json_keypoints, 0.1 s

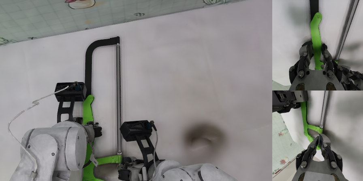R 295 135 29, 28 51 -81, -14 -81 -57, 0. L 422 190 15, 21 -13 -97, -30 -95 7, 28. Camera 323 81 763, 20 -6 -98, -32 -95 -1
{"right": {"points": [260.6, 73.0, 125.9, 296.1, 142.9, 34.5, 293.3, 126.7, 23.2]}, "left": {"points": [397.8, 205.7, 130.8, 415.4, 166.9, 16.2, 429.5, 212.3, 12.9]}}

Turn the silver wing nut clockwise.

{"right": {"points": [257.7, 68.8, 121.6, 295.0, 139.3, 31.3, 291.9, 123.2, 19.7]}, "left": {"points": [397.8, 205.7, 130.6, 419.5, 180.3, 15.0, 425.5, 199.3, 13.6]}}
